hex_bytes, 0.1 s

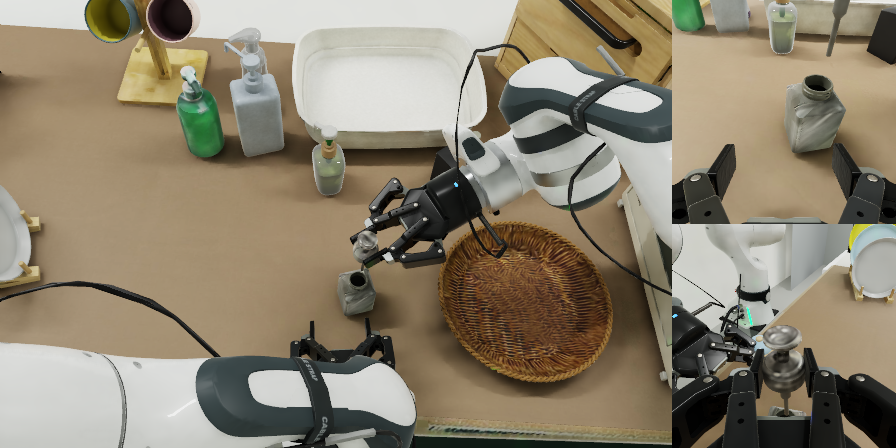R 66 674 366, -85 32 -41, -44 0 90, 36. L 35 794 302, -2 48 88, 100 -4 5, 78. Camera 851, 3 86 52, 100 -4 0

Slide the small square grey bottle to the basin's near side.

800800800800800800FFE7F08218117F48148261B7
